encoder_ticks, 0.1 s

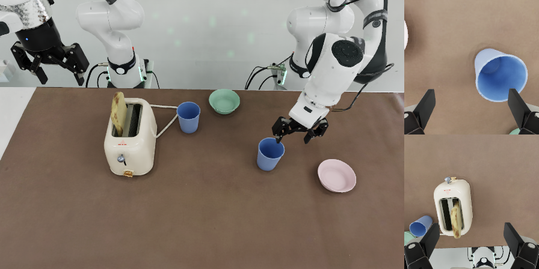R joints 5 -4 -4 -91 1 88 7, 531 -378 386, 4 3 -100, -8 -100 -3, 88. L joints 0 -1 -21 -121 -6 123 -17, 519 228 138, 0 -10 -99, 6 -99 10, 88. Camera 1039 -49 884, -59 0 -81, -1 100 1
2101,1999,2006,1016,2060,3049,2126,88,2042,2042,1815,670,1978,3445,1851,88

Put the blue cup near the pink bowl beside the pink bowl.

2101,1999,2006,1016,2060,3049,2126,88,2038,2047,1809,652,1977,3478,1833,88
